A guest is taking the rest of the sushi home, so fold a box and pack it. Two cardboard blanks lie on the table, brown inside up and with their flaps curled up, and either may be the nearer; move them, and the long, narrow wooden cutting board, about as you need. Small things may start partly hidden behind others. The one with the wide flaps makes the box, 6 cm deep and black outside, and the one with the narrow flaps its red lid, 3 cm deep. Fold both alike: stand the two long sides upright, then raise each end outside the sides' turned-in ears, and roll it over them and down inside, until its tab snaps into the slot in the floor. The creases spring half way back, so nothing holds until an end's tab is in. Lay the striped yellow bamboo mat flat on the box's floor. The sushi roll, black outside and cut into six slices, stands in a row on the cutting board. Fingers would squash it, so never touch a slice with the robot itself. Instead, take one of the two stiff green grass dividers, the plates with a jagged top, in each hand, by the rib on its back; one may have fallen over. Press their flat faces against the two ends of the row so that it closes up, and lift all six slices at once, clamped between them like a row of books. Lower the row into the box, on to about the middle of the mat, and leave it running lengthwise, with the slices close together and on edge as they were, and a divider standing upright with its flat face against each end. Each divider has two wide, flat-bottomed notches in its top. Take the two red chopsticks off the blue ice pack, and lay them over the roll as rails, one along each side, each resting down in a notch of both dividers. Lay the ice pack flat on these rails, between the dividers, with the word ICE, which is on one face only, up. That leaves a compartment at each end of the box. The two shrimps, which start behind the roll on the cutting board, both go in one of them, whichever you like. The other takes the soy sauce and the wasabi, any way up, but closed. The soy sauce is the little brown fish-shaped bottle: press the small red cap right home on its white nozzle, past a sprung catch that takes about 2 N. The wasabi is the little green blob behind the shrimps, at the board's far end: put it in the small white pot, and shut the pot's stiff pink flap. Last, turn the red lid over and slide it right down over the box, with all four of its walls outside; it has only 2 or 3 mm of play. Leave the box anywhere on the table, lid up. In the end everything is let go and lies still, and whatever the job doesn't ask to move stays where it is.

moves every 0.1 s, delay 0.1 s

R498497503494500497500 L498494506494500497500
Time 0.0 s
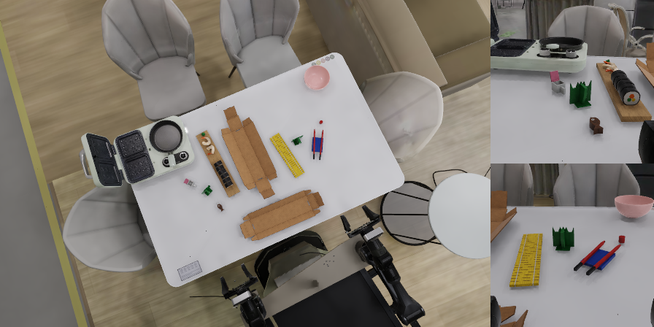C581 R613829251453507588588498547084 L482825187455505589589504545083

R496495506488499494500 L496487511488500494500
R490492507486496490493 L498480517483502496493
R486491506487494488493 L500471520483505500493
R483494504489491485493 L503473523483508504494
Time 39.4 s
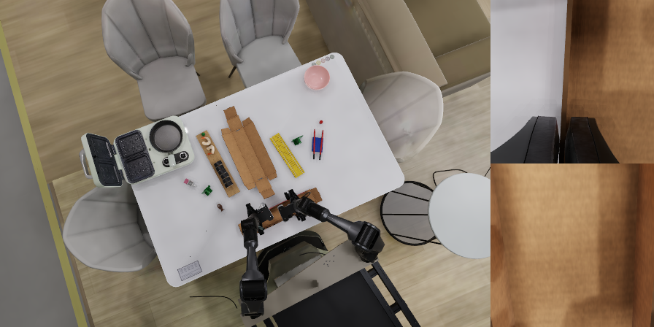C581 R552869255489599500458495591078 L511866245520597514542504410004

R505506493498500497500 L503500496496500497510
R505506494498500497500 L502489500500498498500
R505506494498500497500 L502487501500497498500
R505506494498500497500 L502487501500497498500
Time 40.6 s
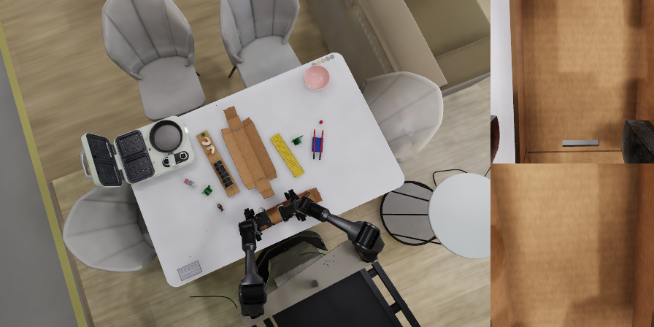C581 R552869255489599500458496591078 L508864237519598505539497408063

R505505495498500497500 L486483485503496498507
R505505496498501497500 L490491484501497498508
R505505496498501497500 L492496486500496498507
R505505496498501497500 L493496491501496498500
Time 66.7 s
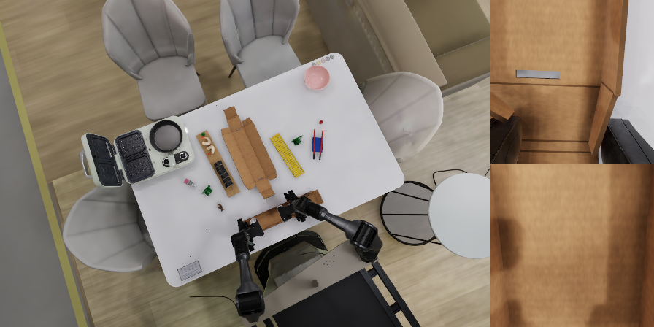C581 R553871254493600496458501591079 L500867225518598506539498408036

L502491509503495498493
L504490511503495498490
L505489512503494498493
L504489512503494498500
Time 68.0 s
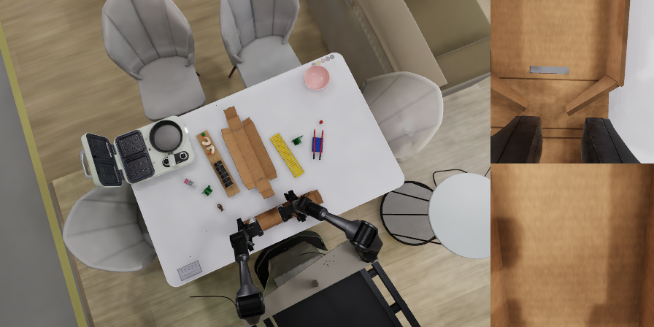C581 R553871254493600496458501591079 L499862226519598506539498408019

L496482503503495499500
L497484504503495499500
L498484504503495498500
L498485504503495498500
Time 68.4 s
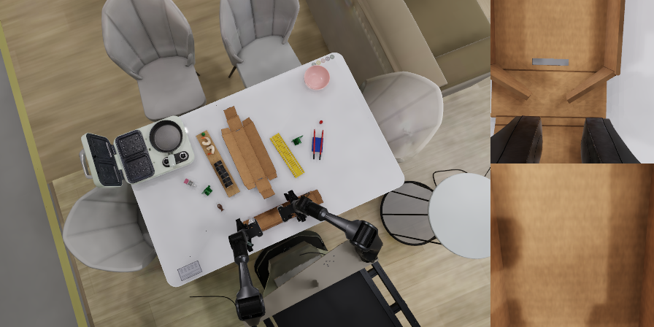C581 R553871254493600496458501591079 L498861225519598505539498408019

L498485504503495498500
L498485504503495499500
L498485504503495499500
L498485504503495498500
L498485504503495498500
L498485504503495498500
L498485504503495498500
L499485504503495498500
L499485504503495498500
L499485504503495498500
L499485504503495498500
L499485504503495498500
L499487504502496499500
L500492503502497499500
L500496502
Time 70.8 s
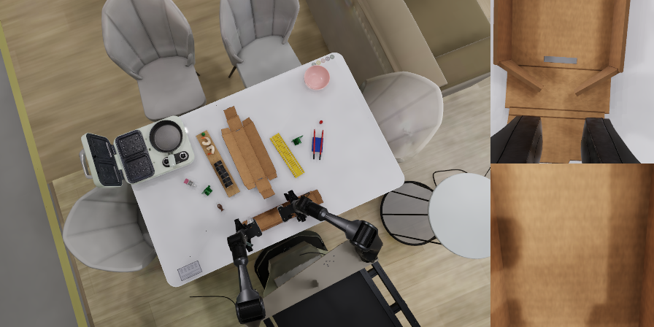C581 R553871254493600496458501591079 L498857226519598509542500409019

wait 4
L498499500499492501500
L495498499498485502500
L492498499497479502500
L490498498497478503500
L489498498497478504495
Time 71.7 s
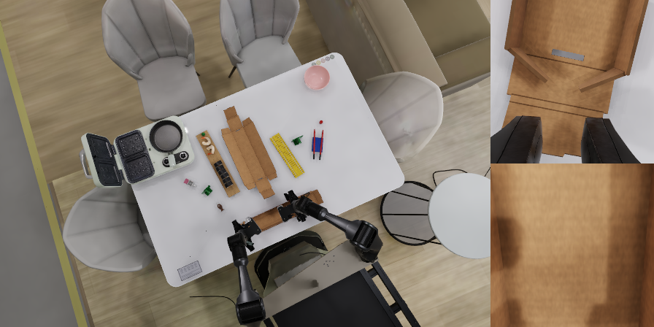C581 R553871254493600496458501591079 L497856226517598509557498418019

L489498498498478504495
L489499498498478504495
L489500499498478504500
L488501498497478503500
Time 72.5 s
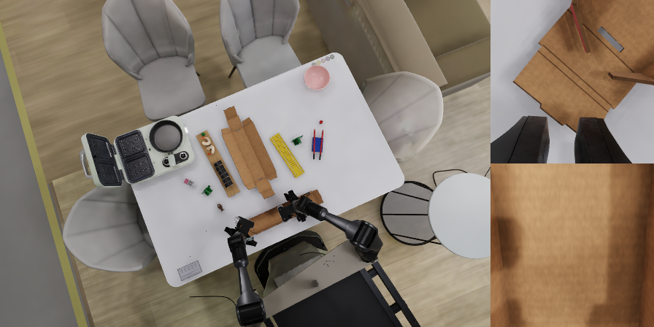C581 R553871254493600496458501591079 L491855224509599509591495458012

L488507497497478501500
L487509497497478500500
L487510497496478500500
L488511496496478500495
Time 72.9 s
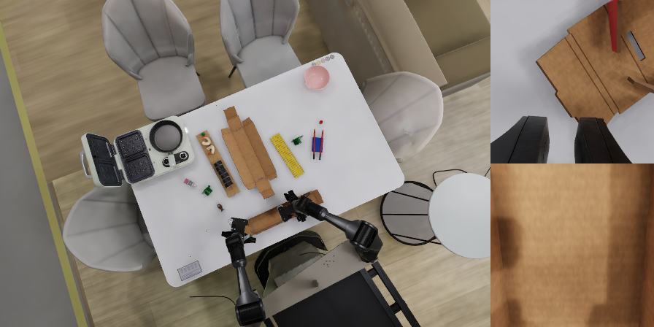C581 R553871254493600496458501591079 L489856224508599508598494480012

L489511496496478499495
L488511496496478499500
L489512496496478499500
L490512496496477499500
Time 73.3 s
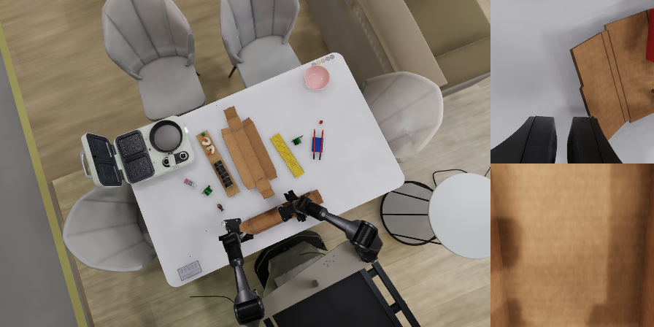C581 R553871254493600496458501591079 L485858222508600506599491509005

L490511497497477499500
L490514497497479498495
L491517497498482498495
L494518498498489498500
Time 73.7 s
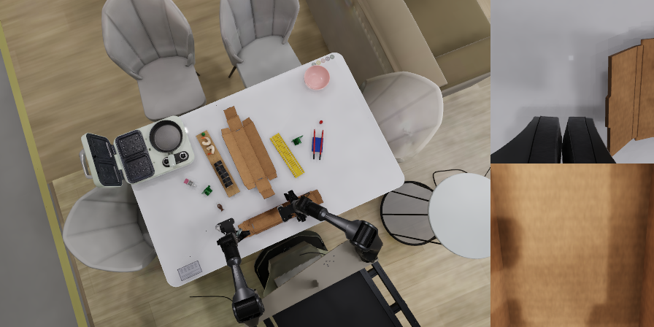C581 R553871254493600496458501591079 L483860221509599505593490534000

L497518498499495498500
L499518497
L500517497499500498500
L500517496
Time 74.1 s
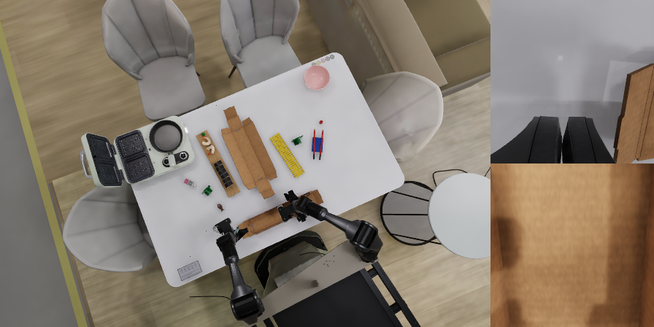C581 R553871254493600496458501591079 L482863221512599506590487542000

L499516496499501499500
L499514496
L499511496
L499509496
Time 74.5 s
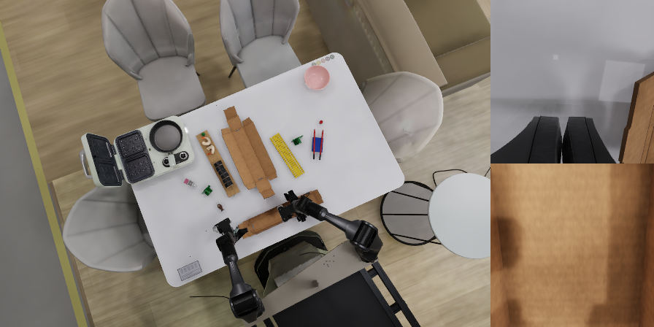C581 R553871254493600496458501591079 L482866221513599507589485543000

L499508496
L499508496
L499506496
L499505497
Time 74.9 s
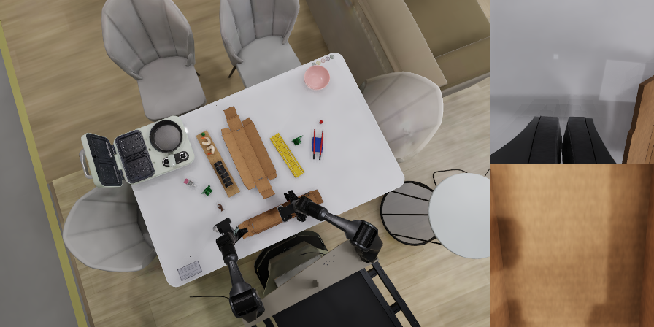C581 R553871254493600496458501591079 L482867221513599506589485543000

L499504497
L499504497
L499504497
L499504497
L499504497
L499504497
L499503498
hold
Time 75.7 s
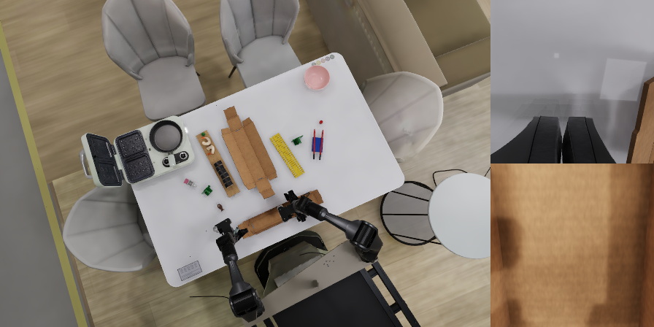C581 R553871254493600496458501591079 L482868221513599506589485542000

hold
hold
L506501502502501496500
L513501505503501493500
L516499506505500488514
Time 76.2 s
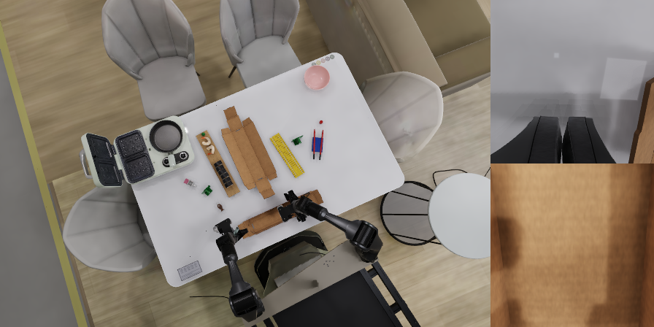C581 R553871254493600496458501591079 L483868221515599506590484541000

L515497507506499486506
L513495506507499484500
L513494504507500483500
L514494503506501482509
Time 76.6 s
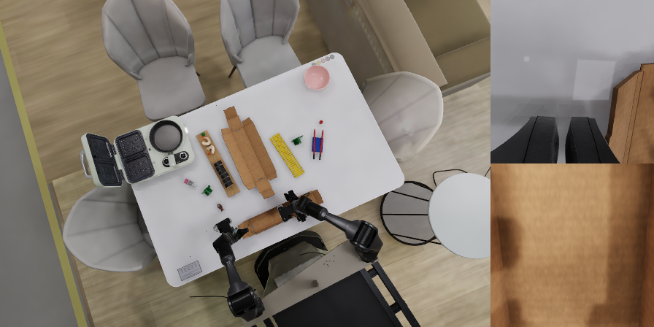C581 R553871254493600496458501591079 L485868223525596513587472540003

L515494503506501482509
L516494503507500481513
L517493503507500480508
L520492505507501481512
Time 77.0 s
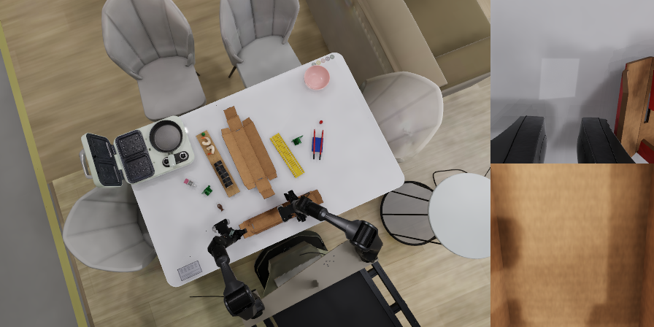C581 R553871254493600496458501591079 L487867224541589521581454537016

L523490506506501482509
L526489507505501485509
L528488508503500486505
L529489508502500489500
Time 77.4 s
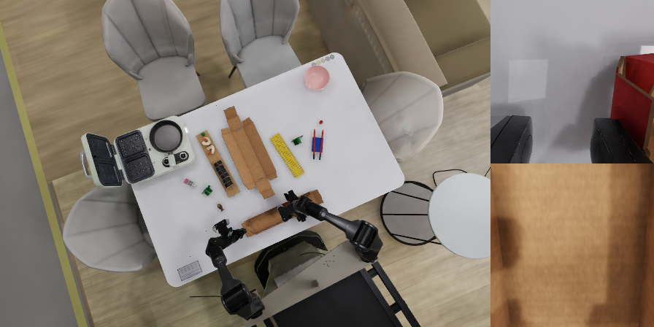C581 R553871254493600496458501591079 L490866226551582526575442534029

L530491508501501491500
L530491507500501493500
L529491507499501495500
L529491507498500496500
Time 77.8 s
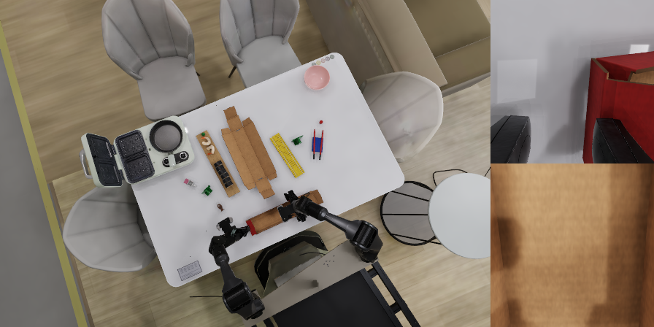C581 R553871254493600496458501591079 L495866228554580527573440533030

L528490507498500497500
L527490507498500499500
L526491507498500500500
L522493506496501504500
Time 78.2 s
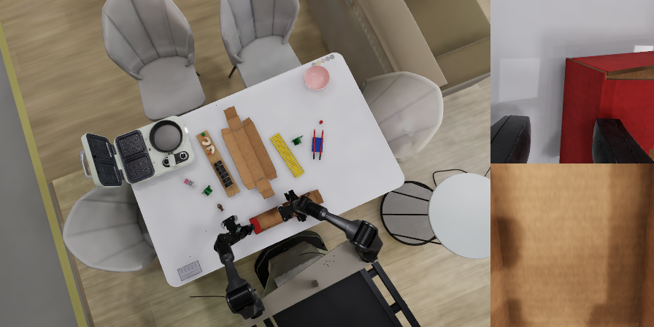C581 R554871254494600496458501591079 L500865230551582526574443535030

R498500499 L520495505495501506500
R497500498 L518497504494501509500
R496500498 L517499503493500510500
R496500498 L516500503492500511496
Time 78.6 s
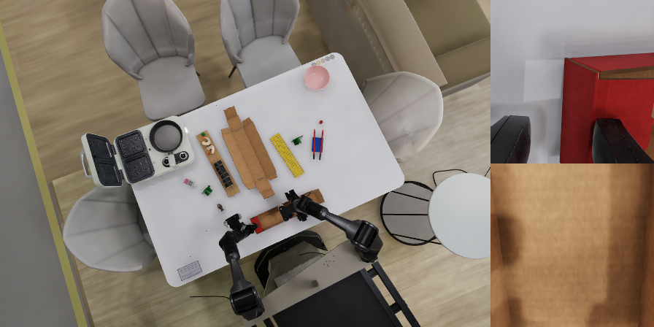C581 R555871254495600496458502591080 L501864231541589522581454536030

R496500498 L516502503492499512500
R495500498 L515504503492499512500
R495500498 L514507502492499512500
R496500498 L514509501492499512500
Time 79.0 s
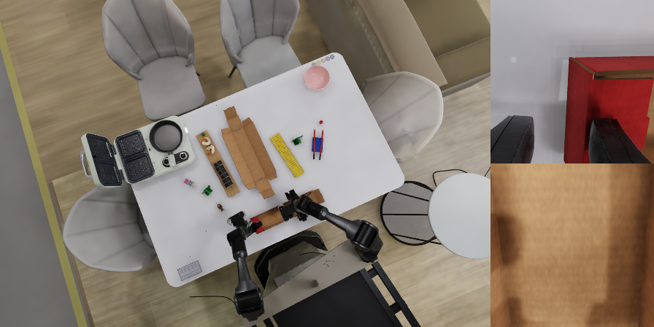C581 R555871254495600496458501591080 L501863231526596514587470539027

R496500498 L514510501492499513500
R495500498 L513512500492499513494
R495500498 L512515500491499512494
R496500498 L509516498492499510493
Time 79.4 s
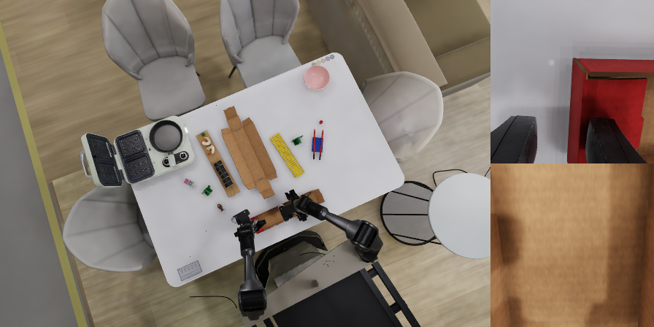C581 R555871254495600496458501591080 L502862232510599508591488541022

R496500498 L506517497493499509500
R495500498 L504518496494499505493
R496500498 L502519495495499503494
R495500498 L500519494495499502493
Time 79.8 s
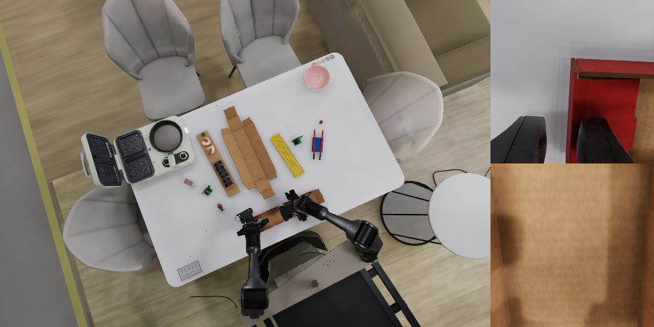C581 R555871254495600496458501591079 L503862232502600505591497541013

R495500498 L498519493495499501500
R496500498 L497519493495499501491
R496500498 L497520493495499501494
R496500498 L497520492495499501500
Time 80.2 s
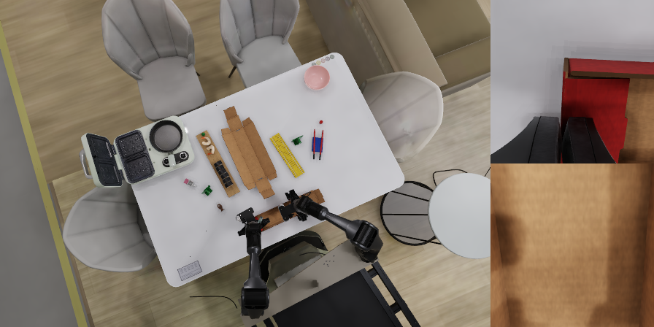C581 R555871254495600496458501591079 L504862233502600505591496541000

R496500498 L497520492495499501500
R496500498 L497520492495500501500
R496500498 L497519492495500501500
R496500498 L497520492495499501500
R496500498 L497520492495499501500
R496500498 L497520492495499501500
R497500498 L497520492495499501500
R497500498 L497520492495499501500
R498500498 L497520492495499501500
R498500498 L497520492495499501500
R498500498 L497519492495499501500
R498500498 L497519492495499501500
R498500498 L497520492495499501500
R498500498 L497520492495499501500
R498500498 L497520492495499501500
R498500498 L497520492495499501500
R498500498 L497520492495499501500
R498500498 L500500500500500500500
R498500498
R498500498 L499502499
L499503499
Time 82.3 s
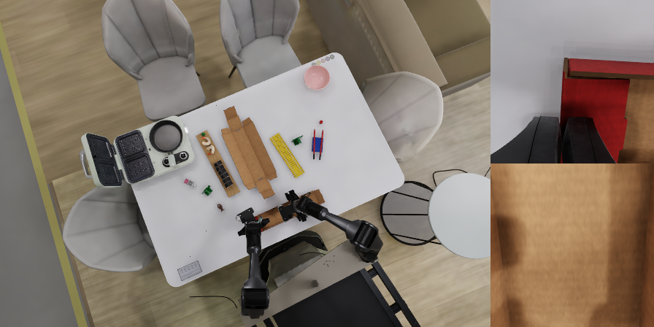C581 R554871254494600496459502591079 L504862233502600505591496541000

L500503499
L500503499
L500503499
L500503499
L500503499
L500502499
L500502499
L499502499
L499502499
L499502499
L500502499
L500502499
L500502499
L499502499
L499502499
L499502499
L500502499
L500502499
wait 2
L500502498499500499500
L501503496499501494500
L502504493500501489500
L504504492501502483500
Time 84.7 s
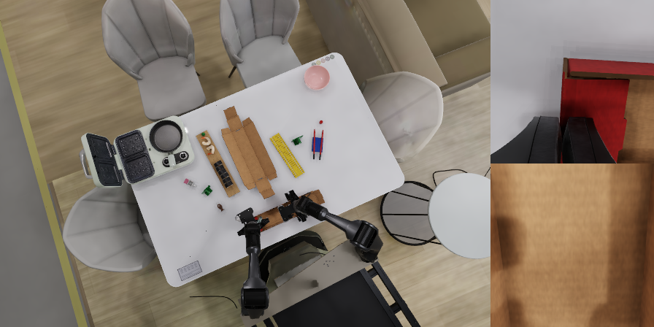C581 R554871254494600496459502591079 L504862233503600505591495541000

L506503492503502479500
L508501493504502478500
L509499496506501479500
L510497499507501482500
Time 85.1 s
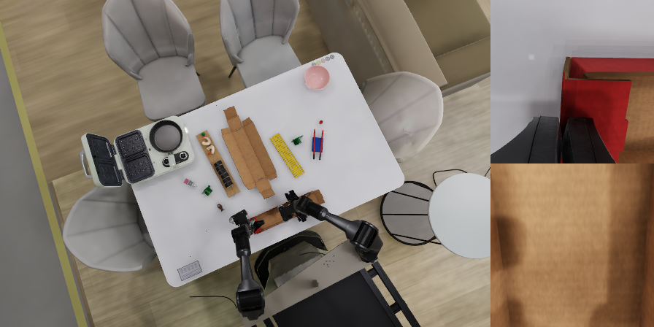C581 R554871254494600496459502591079 L502862232521597510588476540000

L510496500506501486500
L511496500504501491500
L511496500502501494500
L511496500501501496500
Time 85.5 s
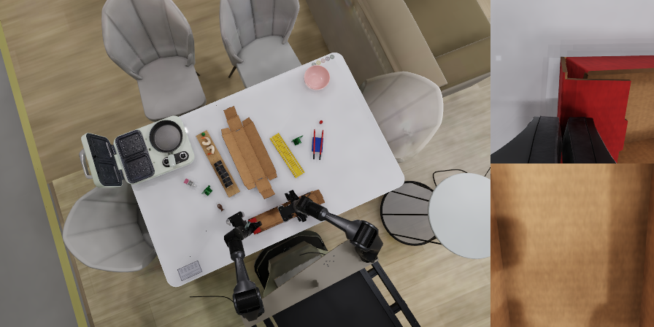C581 R554871254494600496459502591079 L502862232534593517584462539000

L511496500501501496500
L511496500501501496500
L511496500500501496500
L511496500500501496500
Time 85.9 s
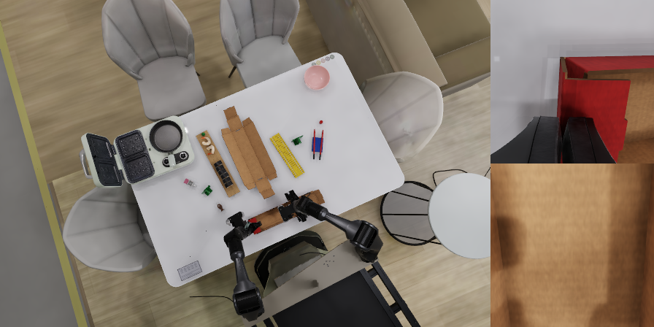C581 R554871254494600495459502591079 L502862232534592517584462538000

L511496500500501496500
L511496500500501497500
L511496500500501497500
L511496500500501496500
L511496500500501496500
L511496500500501497500
L511496500500501496500
L511497500502501493514
L511498500503501490509
L511499499504501487512
L510499500505501487506
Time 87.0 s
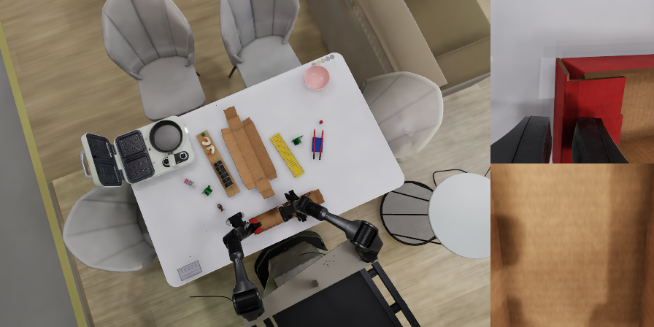C581 R554871254494600496458502591079 L502863231538591519582458538011

L511499500504501487511
L512498501504501487508
L514497502503501489507
L515496502502502490500
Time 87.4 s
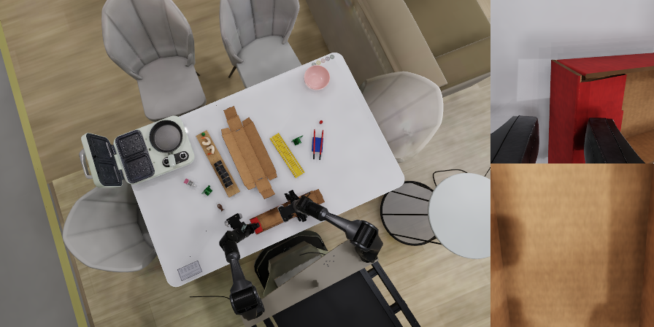C581 R554871254494600496457502590079 L503864232546586524578448536023

L516496502502502492506
L518495504501501492505
L518495503501501492500
L516494503501501493500
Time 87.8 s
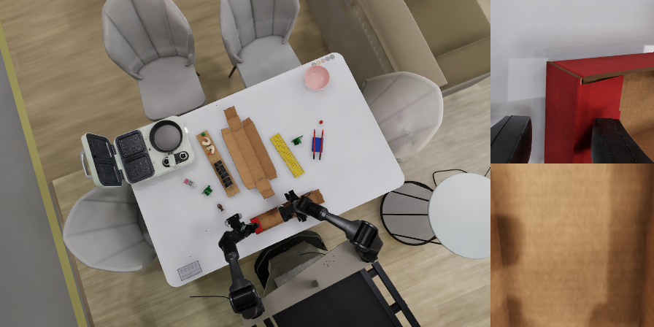C581 R554871254494600496457502590079 L503864232549584524576446535029

L513492502501502495500
L512491502501502495500
L511491502502502495500
L510490502502501495500
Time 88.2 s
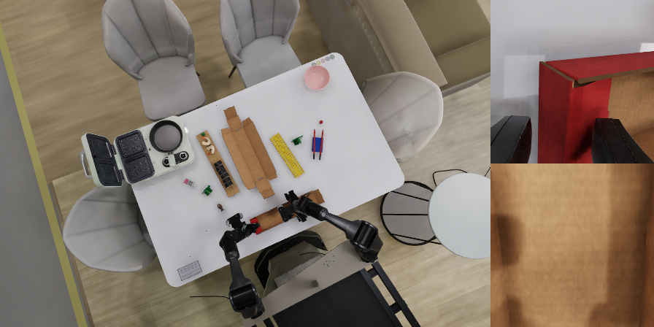C581 R554871253494600496457502590079 L505865232550583524575444535029

L510490502502501496500
L510490502502501496500
L510490503502501495500
L510489503502501495500
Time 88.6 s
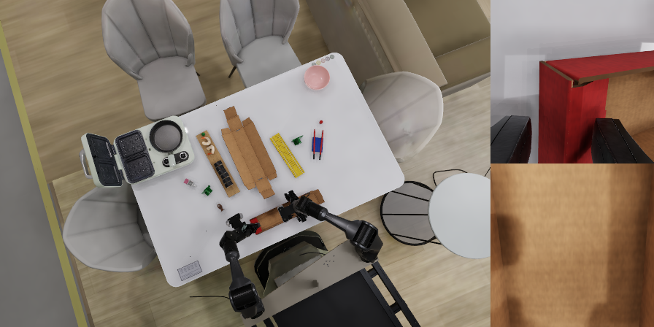C581 R554871253494600495457502590079 L505865232550583524575444535029

L510489503502501495500
L510489503502501495500
L510489503502501495500
L510489503502501495500
L509490502502501496500
L507492502501501497500
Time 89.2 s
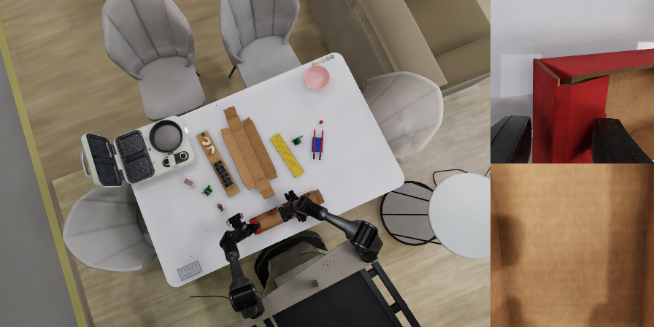C581 R554871253494600495457502590079 L505865232551582524574443535029

L505493502
L505493502
L505493502
L504493502
L505493502
L504494502
L504494502
L504494502
L504494502
L504493502
L504494502
L504494502
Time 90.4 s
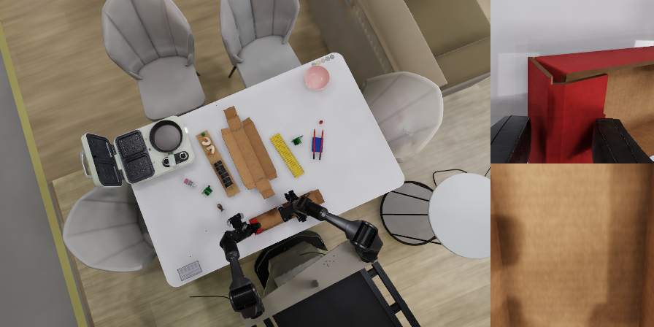C581 R554871253494600495457502590079 L506864232553582524574442535030

L504495502
L503495502
L503495502
L503495502
L503495502
L503495502
L503495502
L502496501
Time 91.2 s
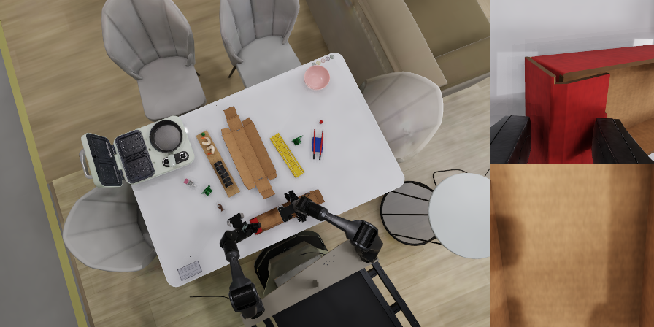C581 R554871253494600495457502590079 L507864232553581524574442535030

L501498501
hold
hold
L501501501499500505500
L501502501497500509500
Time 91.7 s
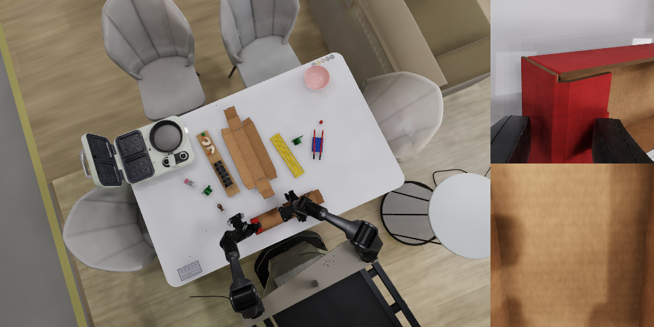C581 R554871253494600495457502590079 L507863232553581524574442534030

L501503502495500513500
L500504502494500515500
L500504502494500516500
L499505502495500516500
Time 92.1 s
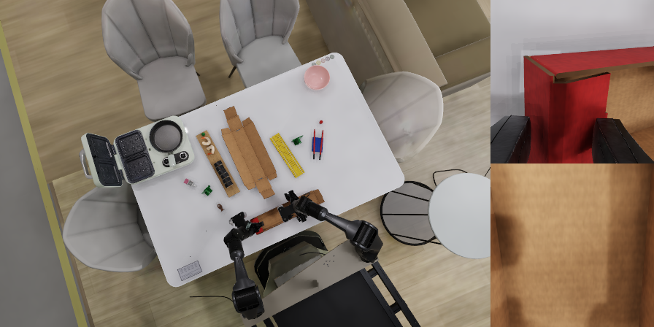C581 R554871253494600496457502590079 L507864232543588518580453538030

L498505503496499517495
L497506504496499517495
L496506505496499517495
L497506506497500517500
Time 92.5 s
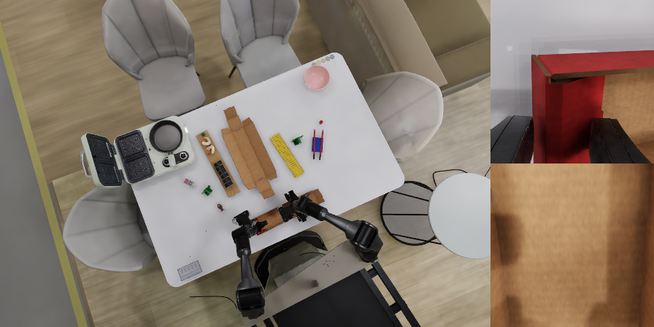C581 R554871253494600496456502590079 L508864231529595510586470541027

L496508506497500517500
L496509506496500517500
L496510506496500517500
L495510506496501517500
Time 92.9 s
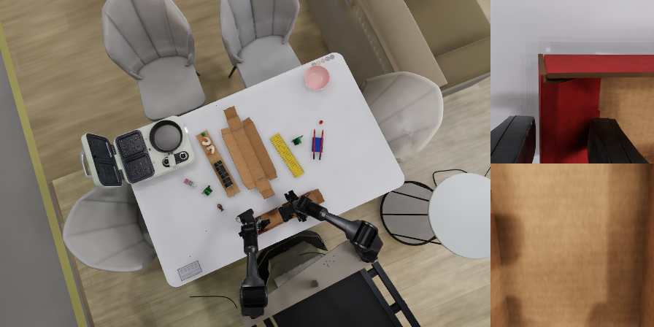C581 R554871253494600496456502590079 L508865231513599503590487542025

L495508506499501513500
L495507507501501508500
L495506507502501505500
L495506507503502503500
